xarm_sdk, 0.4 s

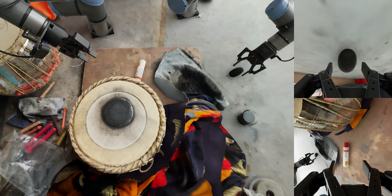R 394 -323 247, 30 60 -74, -34 -66 -67, 62. L 520 387 33, 15 -62 -77, 97 23 0, 65. Camera 795 -213 755, -33 10 -94, 27 96 1
right.set_servo_cartesian([393.6, -323.3, 246.6, -138.1, 0.4, -27.2])
right.set_gripper_position(605)
left.set_servo_cartesian([519.9, 387.1, 32.6, -179.9, 39.6, 103.6])
left.set_gripper_position(635)

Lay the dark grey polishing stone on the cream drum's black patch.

right.set_servo_cartesian([393.5, -323.2, 246.5, -138.1, 0.4, -27.1])
right.set_gripper_position(606)
left.set_servo_cartesian([521.3, 382.5, 19.3, -179.8, 39.7, 103.8])
left.set_gripper_position(633)
